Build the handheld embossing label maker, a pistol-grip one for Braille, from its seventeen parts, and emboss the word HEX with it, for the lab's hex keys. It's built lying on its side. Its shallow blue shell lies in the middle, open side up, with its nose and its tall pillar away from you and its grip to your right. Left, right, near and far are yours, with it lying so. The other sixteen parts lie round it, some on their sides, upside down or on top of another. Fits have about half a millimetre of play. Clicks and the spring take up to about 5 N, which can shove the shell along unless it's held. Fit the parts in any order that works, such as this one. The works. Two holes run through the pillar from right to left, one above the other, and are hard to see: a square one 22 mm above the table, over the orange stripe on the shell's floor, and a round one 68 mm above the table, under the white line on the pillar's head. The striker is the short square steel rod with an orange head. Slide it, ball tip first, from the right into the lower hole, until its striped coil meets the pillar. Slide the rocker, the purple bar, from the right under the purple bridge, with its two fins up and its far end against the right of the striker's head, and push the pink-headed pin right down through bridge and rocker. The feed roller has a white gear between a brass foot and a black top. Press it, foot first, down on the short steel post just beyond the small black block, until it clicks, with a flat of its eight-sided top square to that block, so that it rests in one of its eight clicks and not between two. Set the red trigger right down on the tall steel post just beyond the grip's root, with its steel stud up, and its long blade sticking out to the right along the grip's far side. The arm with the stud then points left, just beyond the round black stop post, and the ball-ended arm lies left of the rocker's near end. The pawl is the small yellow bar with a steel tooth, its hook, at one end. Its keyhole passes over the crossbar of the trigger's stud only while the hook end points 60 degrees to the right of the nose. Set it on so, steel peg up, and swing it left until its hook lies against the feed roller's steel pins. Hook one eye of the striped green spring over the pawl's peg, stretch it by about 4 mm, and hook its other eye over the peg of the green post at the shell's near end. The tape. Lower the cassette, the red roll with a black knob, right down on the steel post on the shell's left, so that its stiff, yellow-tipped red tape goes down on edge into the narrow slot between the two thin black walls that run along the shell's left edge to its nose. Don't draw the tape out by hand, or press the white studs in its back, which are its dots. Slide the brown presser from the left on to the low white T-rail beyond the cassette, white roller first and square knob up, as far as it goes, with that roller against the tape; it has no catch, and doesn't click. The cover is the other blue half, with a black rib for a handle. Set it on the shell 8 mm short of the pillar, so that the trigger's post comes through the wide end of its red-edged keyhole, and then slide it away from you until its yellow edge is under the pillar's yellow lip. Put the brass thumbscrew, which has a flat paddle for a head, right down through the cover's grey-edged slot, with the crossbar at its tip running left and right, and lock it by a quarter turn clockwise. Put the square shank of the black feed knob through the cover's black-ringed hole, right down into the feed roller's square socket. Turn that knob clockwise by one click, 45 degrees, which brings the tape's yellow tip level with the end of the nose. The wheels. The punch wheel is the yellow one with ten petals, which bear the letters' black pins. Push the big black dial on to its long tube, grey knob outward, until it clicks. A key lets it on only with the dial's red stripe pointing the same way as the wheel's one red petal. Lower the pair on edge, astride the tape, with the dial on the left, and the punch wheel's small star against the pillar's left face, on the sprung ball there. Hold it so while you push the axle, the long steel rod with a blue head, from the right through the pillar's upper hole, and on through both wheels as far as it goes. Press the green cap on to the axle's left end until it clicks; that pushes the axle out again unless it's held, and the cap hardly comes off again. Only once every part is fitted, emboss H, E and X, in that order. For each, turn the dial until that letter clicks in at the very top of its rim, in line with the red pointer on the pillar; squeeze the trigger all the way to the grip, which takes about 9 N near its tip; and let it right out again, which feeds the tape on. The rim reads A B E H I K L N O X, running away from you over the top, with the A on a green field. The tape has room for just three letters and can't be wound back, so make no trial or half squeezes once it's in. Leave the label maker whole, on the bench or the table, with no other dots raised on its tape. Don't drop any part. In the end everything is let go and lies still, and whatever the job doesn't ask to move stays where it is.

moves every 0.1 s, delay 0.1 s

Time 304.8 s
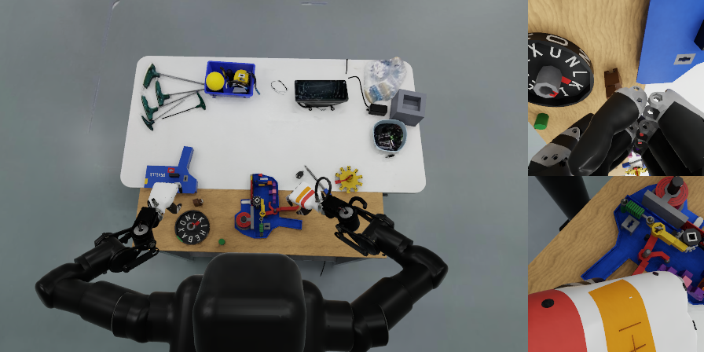C573 R533800309465587466435503576024e607723257 L432800318542590510499490599036e382723244

R537488503504504496500 L520519495498491494500
R525492502502502497500 L515512496499494496500
R525492502502502497500 L511509498500497497500
R530489501503503497500 L508512499500497498500
R537488502503504496500 L508514498499497498500e511519493
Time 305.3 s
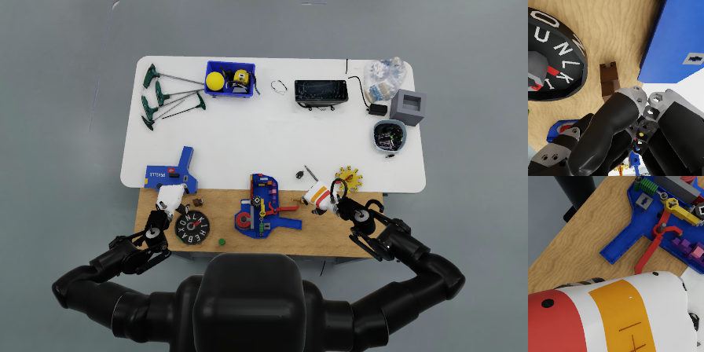C573 R547795310468591472439503579024e612716251 L437806318546587515487490599036e386733243

R525493501502502497500 L507509498e509516491
R524492502502502497500 L506511494
R530489501503503497500 L504510496
R537487503504504496500 L503509499
R525493501502502497500 L503506498
